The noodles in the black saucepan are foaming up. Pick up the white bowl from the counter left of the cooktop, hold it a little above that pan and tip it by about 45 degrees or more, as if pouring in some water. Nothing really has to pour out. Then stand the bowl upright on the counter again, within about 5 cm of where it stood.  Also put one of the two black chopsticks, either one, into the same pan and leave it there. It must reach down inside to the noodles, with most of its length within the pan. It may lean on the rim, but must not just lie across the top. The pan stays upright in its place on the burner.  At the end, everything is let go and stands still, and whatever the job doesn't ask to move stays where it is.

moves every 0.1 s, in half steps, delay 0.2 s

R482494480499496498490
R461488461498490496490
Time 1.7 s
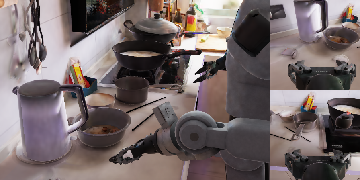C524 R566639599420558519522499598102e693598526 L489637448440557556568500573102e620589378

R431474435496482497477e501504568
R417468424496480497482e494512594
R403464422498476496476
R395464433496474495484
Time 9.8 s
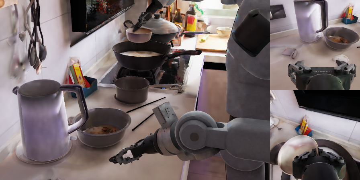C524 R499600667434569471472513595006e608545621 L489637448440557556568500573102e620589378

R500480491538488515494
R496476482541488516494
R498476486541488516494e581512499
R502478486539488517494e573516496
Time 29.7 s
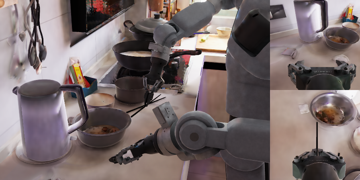C524 R512648545472586457415499553006e604549621 L489637448440557556568500573102e620589378

R502496499
R502496499
hold
hold
hold
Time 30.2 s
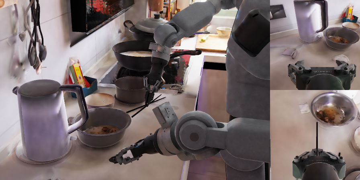C524 R512648545472586456415499553006e605549621 L489637448440557556568500573102e620589378

hold
R501478520502502499494
R504458540503506496494
R501430568503512496494
R502414583505514496494
R499408596505516497494e555444500
R498412598505518497494e550446498
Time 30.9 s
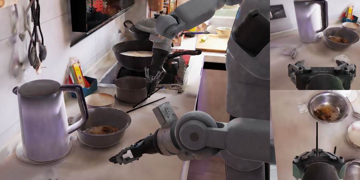C524 R514639554474587459418502557006e610544622 L489637448440557556568500573102e620589378

R505422608506520495494
R504426611507520492494
R504436620507522492494
R503442623508524494494
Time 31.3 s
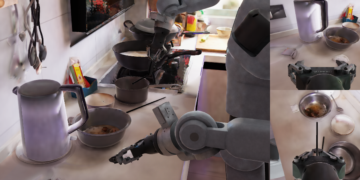C524 R516622573473590465425504566006e620534621 L489637448440557556568500573102e620589378

R508456629509526491494
R509460631508526489494
R508470633508526489494
R509478635511526490494
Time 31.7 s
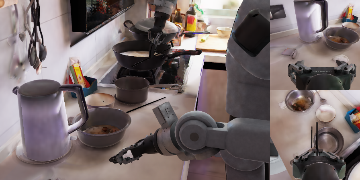C524 R518611596474593473437505578006e625525619 L489637448440557556568500573102e620589378

R510486637510528489494e480456485
R511486634510528489494
R510486637510528489494
R512486636510528489494
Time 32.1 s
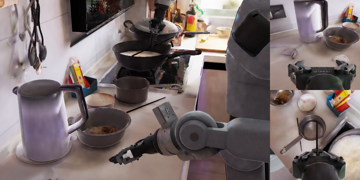C524 R520608622478596483453505588006e622517617 L489637448440557556568500573102e620589378

R511500634510528489494
R512510632510526489494
R513540616508524489494e431506495
R511562601508522489494e429520496
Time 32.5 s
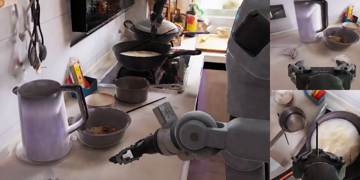C524 R522606647483598492470503595006e614515615 L489637448440557556568500573102e620589378

R515584577508516489494
R507592556506512493494
R503576530503506496494
R499554516501504497494
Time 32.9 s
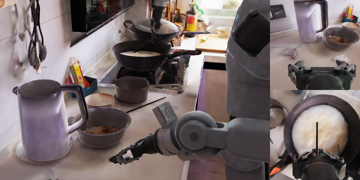C524 R525619664488599498483500599006e603519615 L489637448440557556568500573102e620589378

R496538506e477510498
R498536505e478504495
R503522505
R503508505
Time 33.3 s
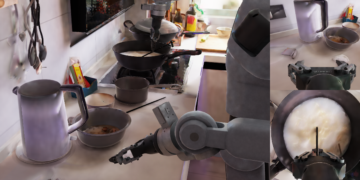C524 R524629667489599498486500599006e599524616 L489637448440557556568500573102e620589378

R497500504
hold
hold
hold
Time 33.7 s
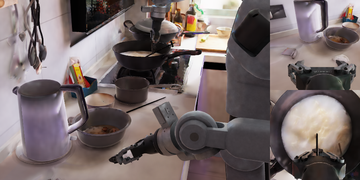C524 R525631667490599499486500599006e597525616 L489637448440557556568500573102e620589378

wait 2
R500500500501498502520
R500500500501500502520
R502500499500500500517
R500500500500500500505
hold
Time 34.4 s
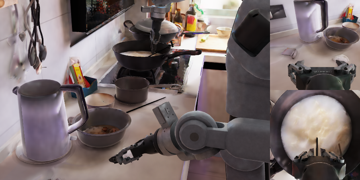C524 R525631668489599499486499599022e598524616 L489637448440557556568500573102e620589378

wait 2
R502470499
R504440500
R517410481511500508515
R534402460523500516515
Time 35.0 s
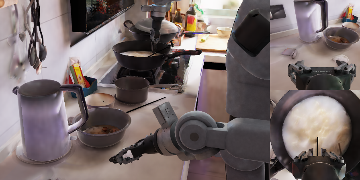C524 R525628667489599499485499599025e600522615 L489637448440557556568500573102e620589378

R547410422527498525530
R558424404533498527523
R558450413526496518525e633430445
R543466427518496514514e597462456
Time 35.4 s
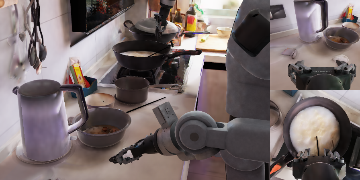C524 R530609661476595519489478597050e622506611 L489637448440557556568500573102e620589378

R522484463508498507508
R509498482
R504502498
hold
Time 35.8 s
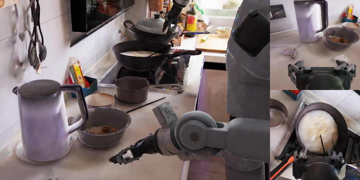C524 R537602650467590529489467594069e639497603 L489637448440557556568500573102e620589378

hold
hold
hold
hold
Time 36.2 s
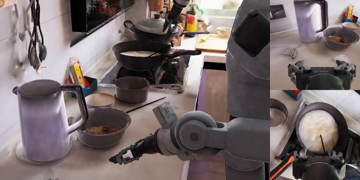C524 R537602650468590528489467594069e640497603 L489637448440557556568500573102e620589378

hold
hold
hold
hold
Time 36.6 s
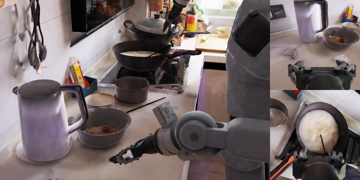C524 R537602650468590528489467594069e640497603 L489637448440557556568500573102e620589378

hold
hold
hold
hold
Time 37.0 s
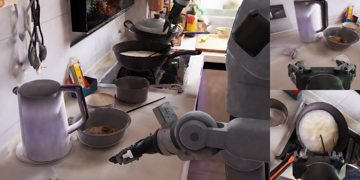C524 R537603650468590528489467594069e640497603 L489637448440557556568500573102e620589378

done
